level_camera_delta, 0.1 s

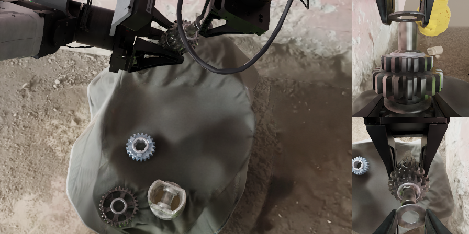R 35 528 362, -51 86 3, 13 4 99, 26. L -9 593 364, 96 24 -13, -13 -4 -99, 39. Camera 702, -2 92 39, 100 2 0

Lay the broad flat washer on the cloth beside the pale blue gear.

R497489500503500502495 L500501501500499500461
